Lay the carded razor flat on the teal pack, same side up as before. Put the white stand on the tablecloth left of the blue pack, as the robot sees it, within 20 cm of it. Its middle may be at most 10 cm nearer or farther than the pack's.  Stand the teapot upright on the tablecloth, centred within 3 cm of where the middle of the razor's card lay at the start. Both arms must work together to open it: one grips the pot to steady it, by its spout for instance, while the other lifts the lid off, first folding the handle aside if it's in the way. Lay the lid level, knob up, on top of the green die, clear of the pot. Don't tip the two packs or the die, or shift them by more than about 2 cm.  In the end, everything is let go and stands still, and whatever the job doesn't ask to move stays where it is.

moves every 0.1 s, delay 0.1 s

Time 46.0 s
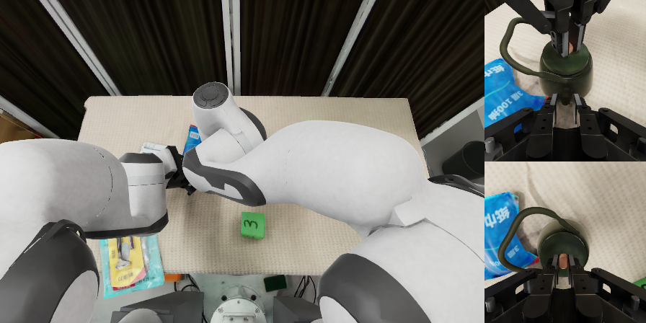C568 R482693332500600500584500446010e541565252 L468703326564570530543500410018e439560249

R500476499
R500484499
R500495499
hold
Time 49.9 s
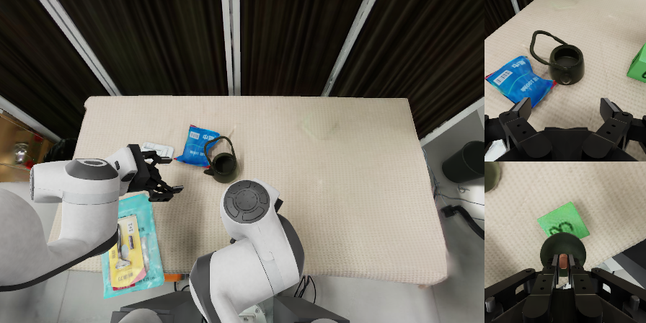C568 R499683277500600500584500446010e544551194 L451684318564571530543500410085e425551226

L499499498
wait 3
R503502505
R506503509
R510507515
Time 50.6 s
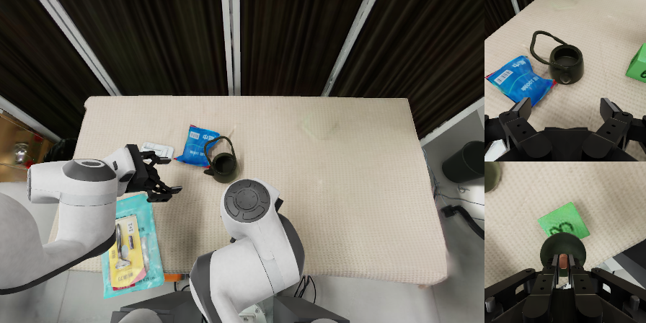C568 R499683278500600499584500446010e544551195 L450684318564571530543500410085e424551225

R510509516
R509509514
R505505508
R502506504
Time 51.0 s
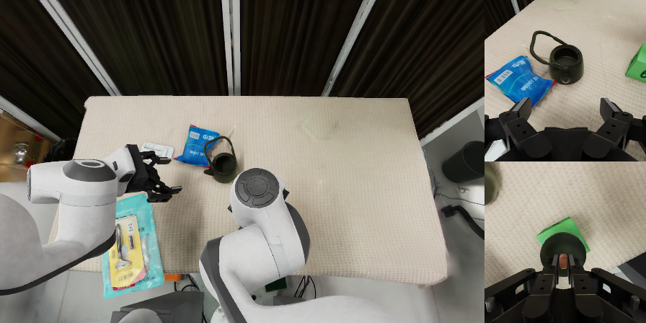C568 R503686283500600499584500446010e543550201 L450684318564571530543500410085e424551225

R501508502
R502510503
R503508504
R501505503
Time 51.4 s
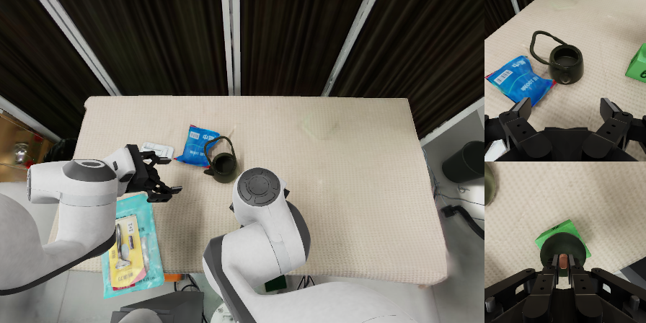C568 R504689284500600499584500446010e542550205 L450684318564571530543500410085e424551225

R500506501
R500507501
R501506501
R501504501501500499530
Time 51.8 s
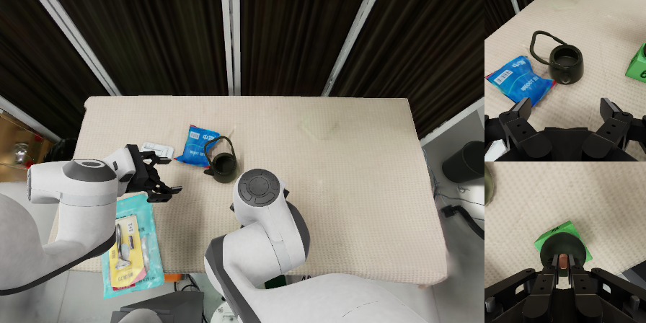C568 R504691285500600499584500446010e542550207 L450684318564571530543500410085e424551225

R500502501501500499530
R500501501501500500528
R501501501500500500519
R501501500500500500510
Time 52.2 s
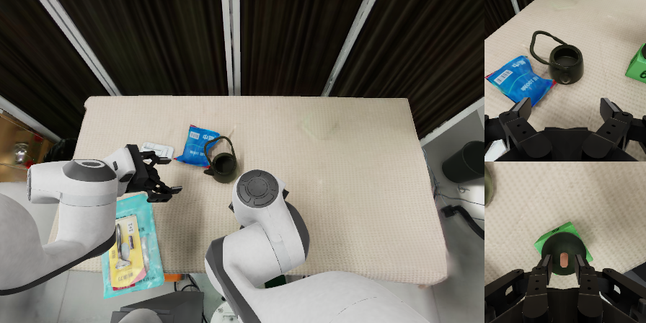C568 R504691285500600500584500446034e542550208 L450684318564571530543500410085e424551225

hold
hold
hold
hold
R500494500500500500540
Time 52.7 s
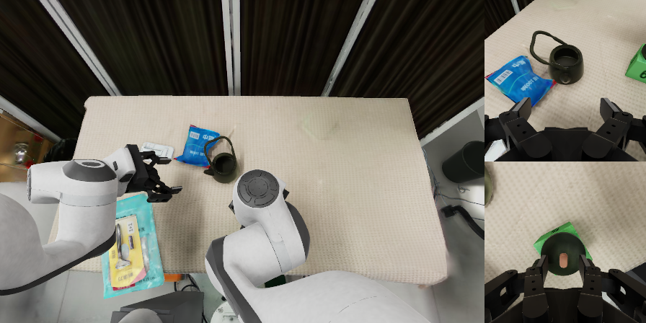C568 R504691285500600500584500446040e542550207 L450684318564571530543500410085e424551225

R500487500500500500540
R500470500500500500540
R499458499500500500533
R499452498500500500524
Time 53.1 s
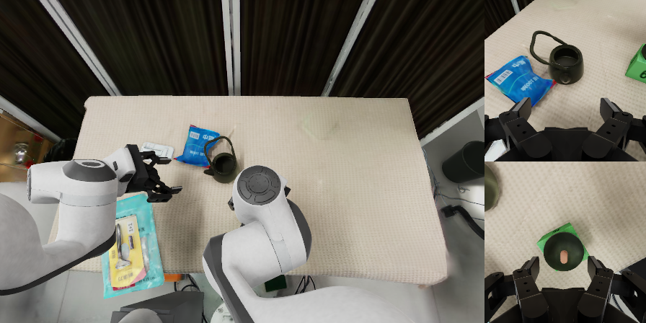C568 R504684286500600500584500446065e543551201 L450684318564571530543500410085e424551225

R499454497499500500516
R500468498499500501507
R500479499
R500493498
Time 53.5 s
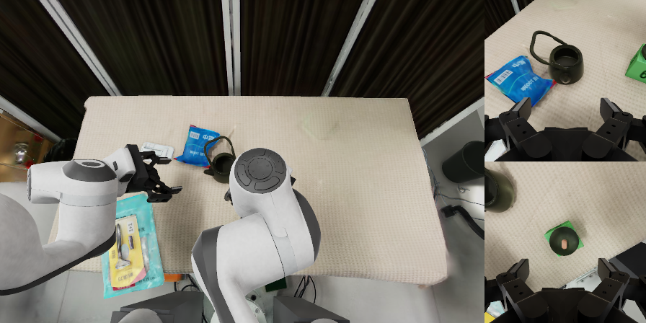C568 R504668285500600501584500446085e546552187 L450684318564571530543500410085e424551225

R500497498
R499498498
R499499499
R499499499
R500499499
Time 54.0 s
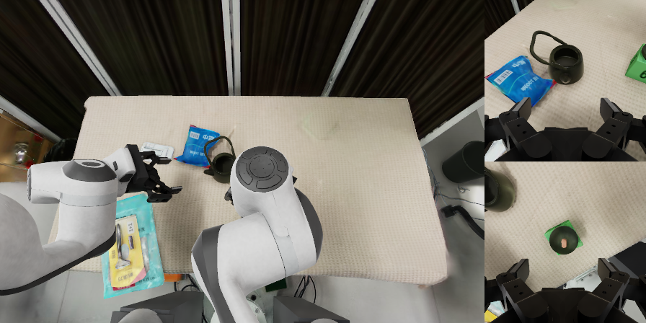C568 R504667285500600500584500446085e546552186 L450684318564571530543500410085e424551225

hold
hold
hold
hold
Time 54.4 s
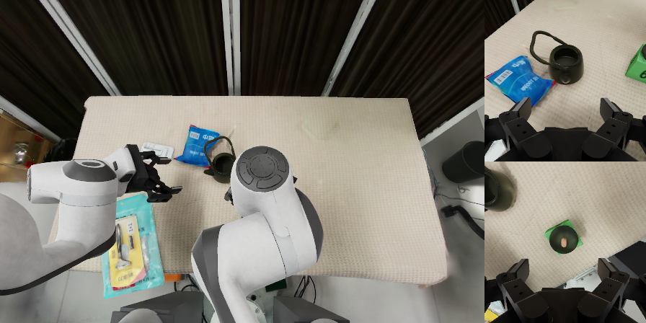C568 R504667285500600500584500446085e546553186 L450684318564571530543500410085e424551225

hold
hold
hold
hold
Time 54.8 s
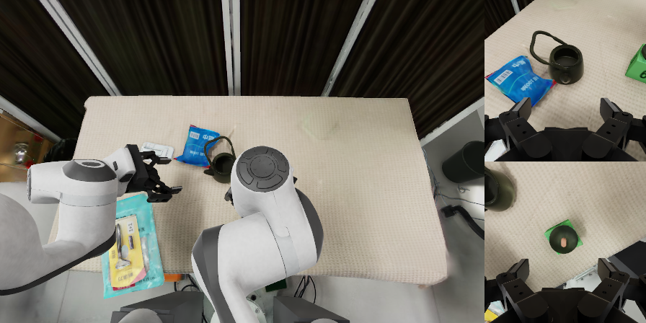C568 R504667285500600500584500446085e546553186 L450684318564571530543500410085e424551225

hold
hold
hold
hold
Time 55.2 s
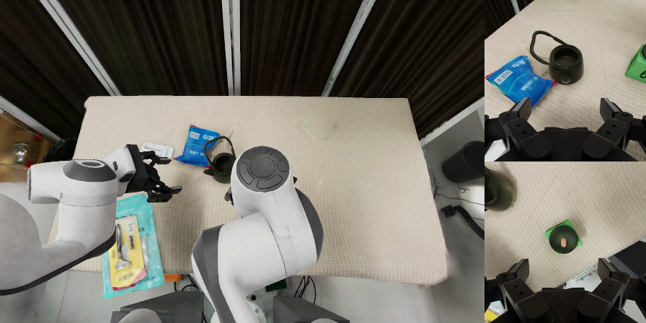C568 R504667285500600500584500446085e546553186 L450684318564571530543500410085e424551225

hold
hold
hold
hold
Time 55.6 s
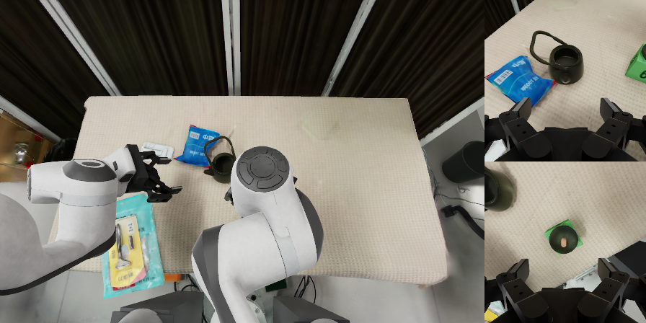C568 R504667285500600500584500446085e546553186 L450684318564571530543500410085e424551225

done
